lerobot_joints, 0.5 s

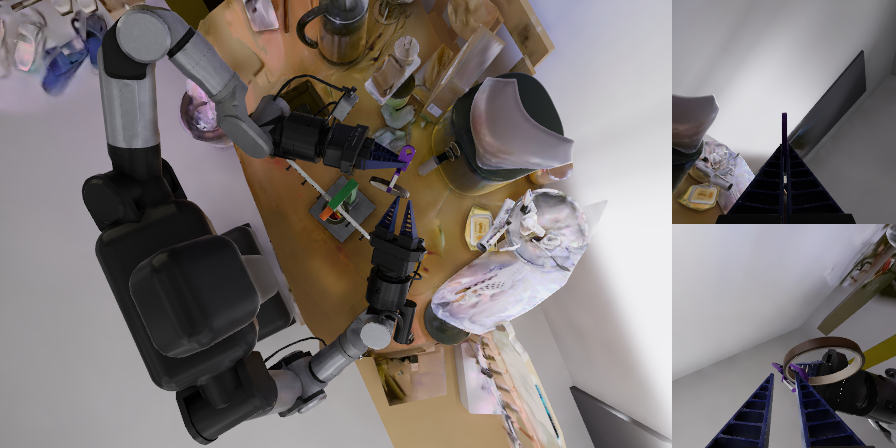R joints -19 -20 4 -112 -117 34 -21, 452 -32 451, 56 74 36, -55 67 -51, 25. L joints 52 139 53 -134 -46 52 -103, 469 35 524, 74 -64 20, -59 -48 64, 5. Camera 281 -58 1347, 3 5 -100, 90 -44 1
{"right_j1.pos": -19.2, "right_j2.pos": -20.0, "right_j3.pos": 3.6, "right_j4.pos": -112.1, "right_j5.pos": -117.1, "right_j6.pos": 34.0, "right_j7.pos": -21.3, "right_grip.pos": 24, "left_j1.pos": 51.9, "left_j2.pos": 139.2, "left_j3.pos": 52.8, "left_j4.pos": -133.9, "left_j5.pos": -45.7, "left_j6.pos": 52.2, "left_j7.pos": -103.3, "left_grip.pos": 5}

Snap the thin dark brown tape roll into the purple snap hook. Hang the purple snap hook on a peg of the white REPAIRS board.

{"right_j1.pos": -15.5, "right_j2.pos": -26.6, "right_j3.pos": 3.0, "right_j4.pos": -118.2, "right_j5.pos": -118.7, "right_j6.pos": 35.7, "right_j7.pos": -13.2, "right_grip.pos": 24, "left_j1.pos": 50.5, "left_j2.pos": 138.8, "left_j3.pos": 51.9, "left_j4.pos": -133.4, "left_j5.pos": -43.3, "left_j6.pos": 51.9, "left_j7.pos": -99.7, "left_grip.pos": 0}
